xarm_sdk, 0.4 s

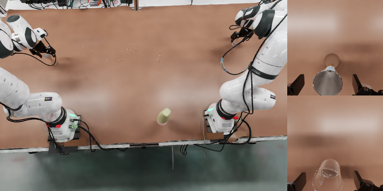R 564 -785 40, -1 0 -100, 2 -100 0, 89. L 447 662 97, 0 1 -100, 0 -100 -1, 89. Camera -263 5 1113, 35 -2 -94, -5 -100 0
right.set_servo_cartesian([564.4, -785.2, 40.0, 179.9, 0.3, 1.0])
right.set_gripper_position(844)
left.set_servo_cartesian([447.2, 661.8, 97.4, -179.6, 0.0, 0.3])
left.set_gripper_position(850)

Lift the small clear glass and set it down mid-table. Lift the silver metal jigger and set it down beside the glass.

right.set_servo_cartesian([561.0, -783.3, 43.1, 179.9, 0.3, 1.0])
right.set_gripper_position(442)
left.set_servo_cartesian([448.6, 659.9, 100.1, -179.9, -0.1, 0.4])
left.set_gripper_position(449)
